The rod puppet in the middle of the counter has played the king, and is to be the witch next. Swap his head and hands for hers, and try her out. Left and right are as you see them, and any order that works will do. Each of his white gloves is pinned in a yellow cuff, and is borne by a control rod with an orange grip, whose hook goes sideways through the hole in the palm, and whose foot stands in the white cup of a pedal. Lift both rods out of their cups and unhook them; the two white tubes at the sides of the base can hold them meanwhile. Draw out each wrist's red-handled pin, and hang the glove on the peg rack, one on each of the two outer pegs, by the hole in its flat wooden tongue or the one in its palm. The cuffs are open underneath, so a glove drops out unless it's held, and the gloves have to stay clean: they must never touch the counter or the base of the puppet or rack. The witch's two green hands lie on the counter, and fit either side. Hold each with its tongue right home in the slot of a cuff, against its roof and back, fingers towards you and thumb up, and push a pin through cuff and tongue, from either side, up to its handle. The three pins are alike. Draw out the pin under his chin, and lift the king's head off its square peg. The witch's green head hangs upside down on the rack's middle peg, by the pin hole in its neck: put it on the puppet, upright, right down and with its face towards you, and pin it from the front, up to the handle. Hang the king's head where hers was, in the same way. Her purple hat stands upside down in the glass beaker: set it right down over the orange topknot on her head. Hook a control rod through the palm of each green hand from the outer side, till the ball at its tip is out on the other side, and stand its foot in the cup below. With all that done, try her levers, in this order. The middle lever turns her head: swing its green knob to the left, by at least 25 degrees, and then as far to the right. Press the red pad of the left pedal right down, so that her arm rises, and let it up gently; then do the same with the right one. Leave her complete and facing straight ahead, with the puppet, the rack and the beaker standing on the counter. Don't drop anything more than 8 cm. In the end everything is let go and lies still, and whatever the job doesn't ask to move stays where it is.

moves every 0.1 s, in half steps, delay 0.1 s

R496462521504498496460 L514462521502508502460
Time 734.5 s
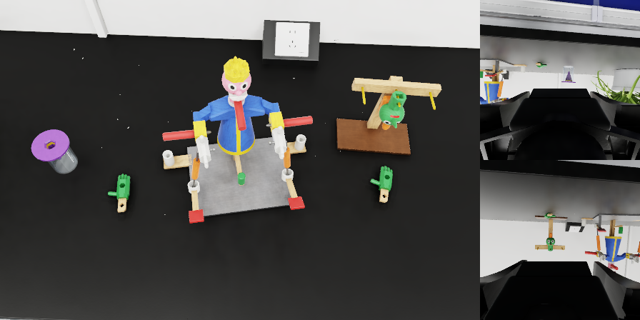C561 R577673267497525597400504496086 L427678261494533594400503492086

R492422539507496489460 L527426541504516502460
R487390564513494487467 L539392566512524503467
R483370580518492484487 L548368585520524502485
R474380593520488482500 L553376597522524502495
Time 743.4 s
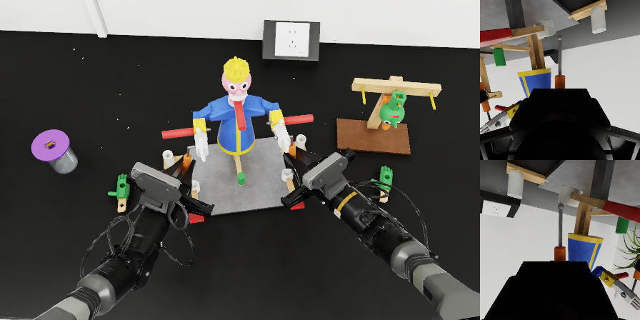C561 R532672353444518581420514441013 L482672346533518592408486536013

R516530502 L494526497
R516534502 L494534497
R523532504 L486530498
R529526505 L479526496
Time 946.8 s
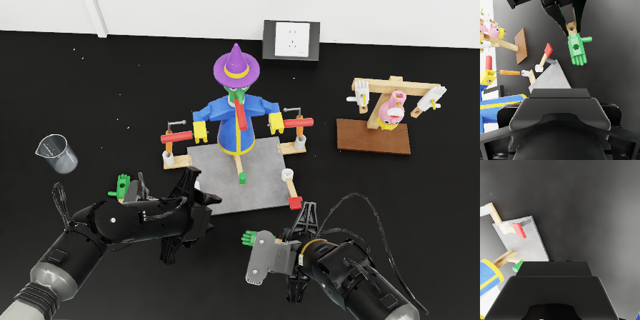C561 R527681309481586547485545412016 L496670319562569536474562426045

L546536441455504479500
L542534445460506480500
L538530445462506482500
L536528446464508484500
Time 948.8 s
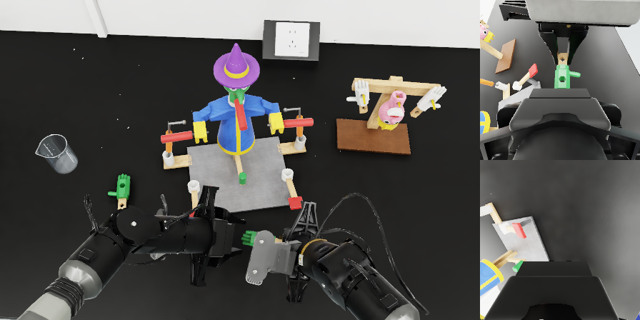C561 R527681309481586547485545412016 L507676311573565520487542410045

hold
hold
hold
hold
L509508505
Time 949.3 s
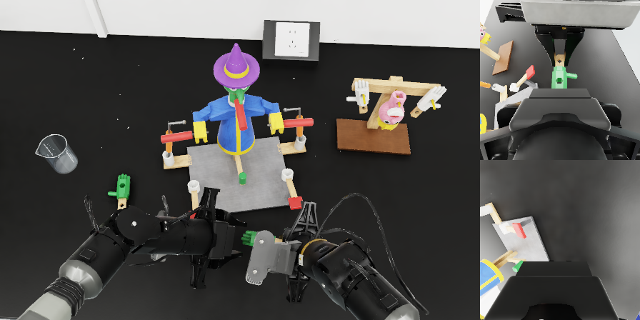C561 R527681309481586547485545412016 L508677310573565519486541410045

L519516508
L525520509
L527516511
L525510511
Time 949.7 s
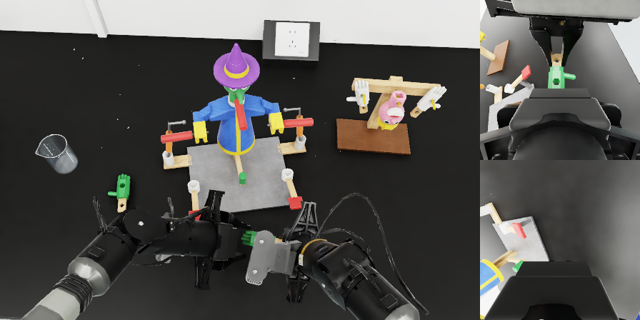C561 R527681309481586547485545412016 L510680310573566517485539409045

L517502512
L513500513
L513500513
L515502512
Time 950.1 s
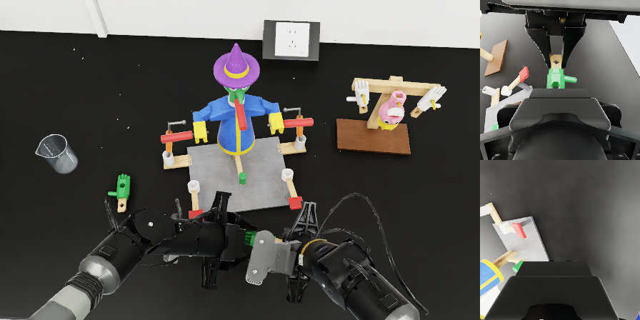C561 R527681309481586547485545412016 L512682310573566517485539409045

L517504510
L515502510
L511496509
L507492509
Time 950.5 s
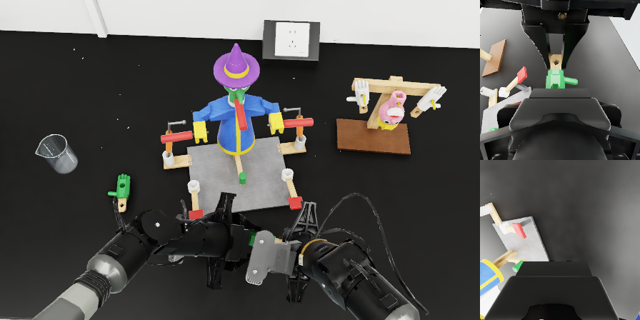C561 R527681309481586547485545412016 L514685311573566517485539409045

L505490510
L503490508
L503490508
L503490508
L503492506
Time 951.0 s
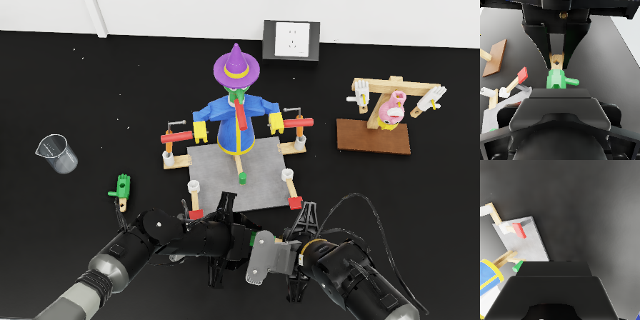C561 R527681309481586547485545412016 L515684311573566517486540409045

L502494504
L500494502
L500494500
hold
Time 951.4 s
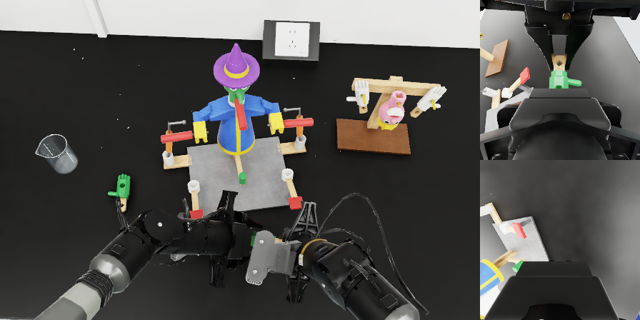C561 R527681309481586547485545412016 L515684312573566518486541410045

hold
hold
hold
hold
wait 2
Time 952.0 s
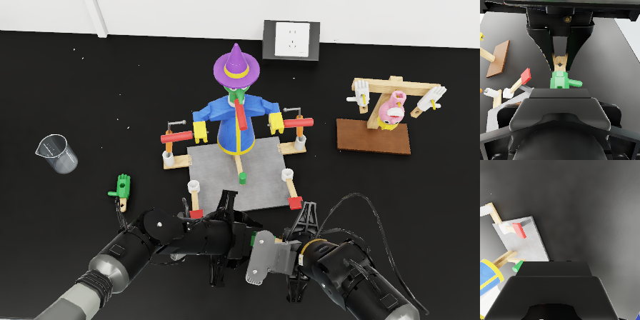C561 R527681309481586547485545412016 L515683312573565519486541410045

hold
L500500500500502500460
L500500500500502500460
L500500500500500500470
L500500500500500500475
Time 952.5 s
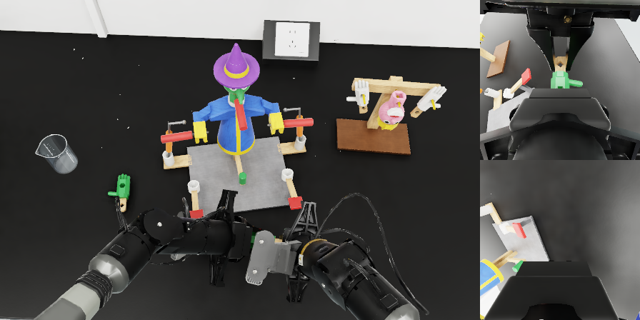C561 R527681309481586547486545412016 L515683312573565519486541410025

L500500500500502500475
L500500500500502500475
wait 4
R500500498500500500520
R500500498500500500520
R500500500500500500515
hold
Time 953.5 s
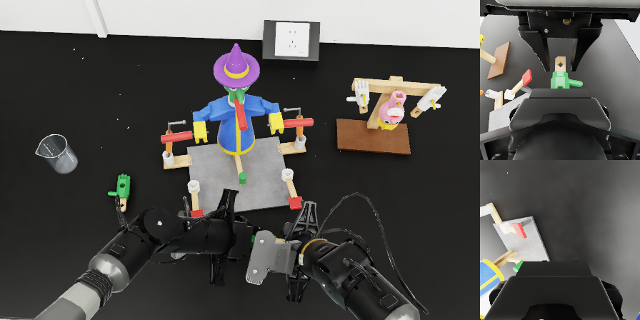C561 R527681309481586547485545412033 L515683312574565518485542411025

L498504500
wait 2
R505482489
R510464481
R513450472 L497506506511504509490
R515442468 L494508515526508515490
R525436489510500499496 L492508521534512518490
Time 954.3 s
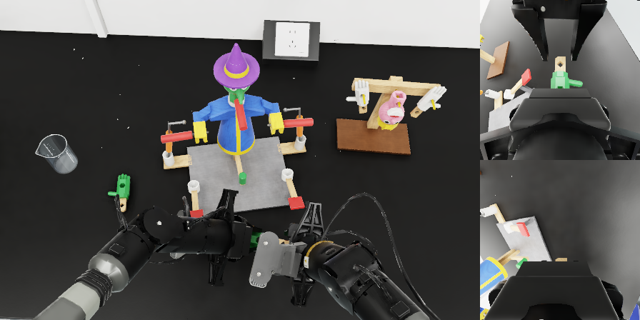C561 R529676307481586548485545412034 L515683312573566518483543411025

R534432512518502498500 L494504523538512518490
R535440522520504498500 L496500521532510515490
R537452546526504495500 L496498521532510515490
R539460564532502495500 L496496521532510517490
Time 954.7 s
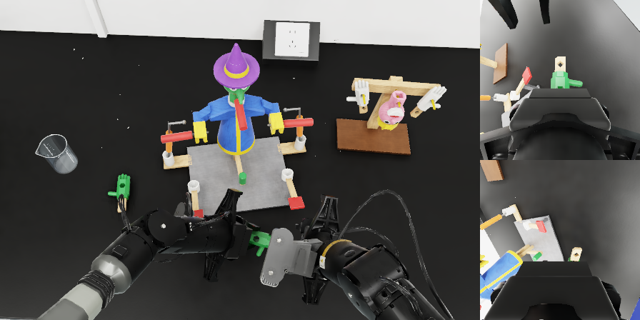C561 R533667308481582554483552416031 L514685314569569523472554421025

R534466571532502495500 L496494521532510517490
R531468579536500494500 L494490521534512516490
R530472585538498494500 L495484525538512516490
R525474580536498494500 L497482525536510514490
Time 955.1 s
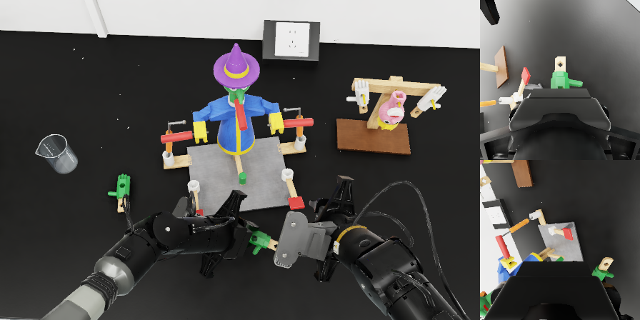C561 R539662318484573567483564425031 L513686316565571526462561431025

R525474580537496492500 L497480525538512516490
R527472584539494492500 L495478525540514518490
R522476570536494494500 L495478525536510516490
R520476570538490494500 L495474527540512518490
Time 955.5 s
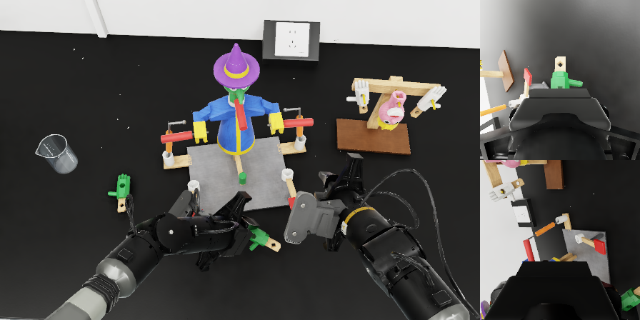C561 R543660331485560578486577438031 L512686318563572531451567444025

R518474574543486491500 L495472529544514519490
R519472578547482491500 L496468533551516523490
R514472575547478493500 L496466535553518522490
R507472564548474495500 L496464535553518524490
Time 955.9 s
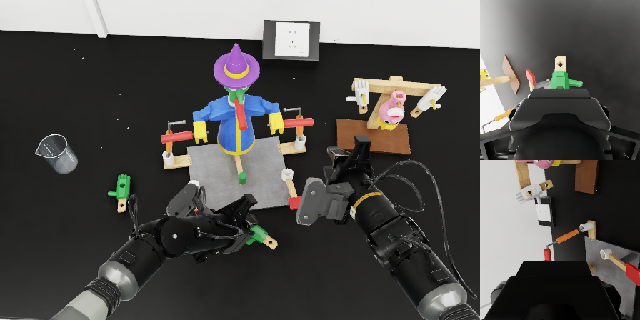C561 R548658343483544588493588454031 L512684320559571537440570461025

R502472554546472495500 L494462535553516524490
R496476541546468497500 L496460535555516524490
R491478531544464499500 L496458535555516524490
R486480518540462502500 L496456535555516524490
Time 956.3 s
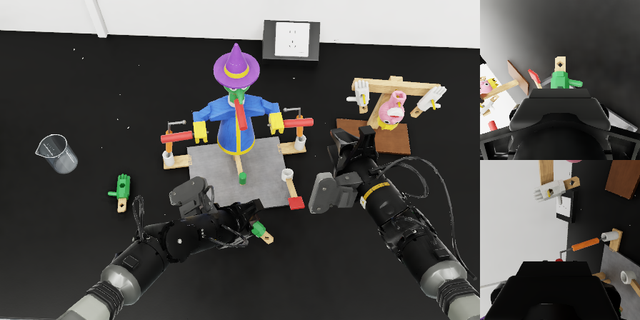C561 R550659354469524592502597475031 L512682323556570545428568486025

R481482508539460504500 L496456535557516526490
R478482498535460510500 L496452537557516526490
R475482493536458512500 L496450537557516526490
R471476493532462515500 L498446536559516526490
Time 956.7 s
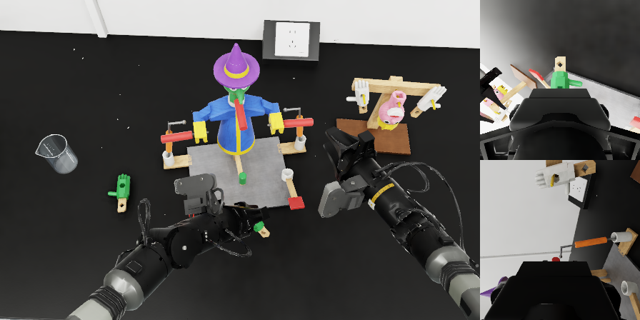C561 R548664355449511586505599490031 L512680325553567552419558508025

R470470497530466515500 L498444536559516526490
R470462503524476513500 L500444534557512522490
R474456505517486512500 L500446532550510519490
R481454506513492513500 L499446530546506515490
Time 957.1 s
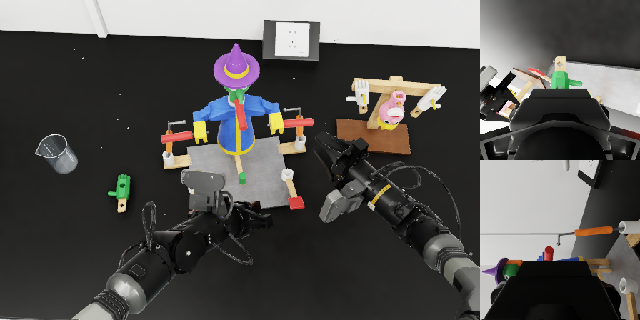C561 R543666356437502578502600499031 L513678327552563558415546526025

R483454506511496513500 L499446528542506514490
R484454504511496511500 L499444530546506513490
R488454499509498511500 L501442530548508517490
R490452497509498511500 L501440530550508517490
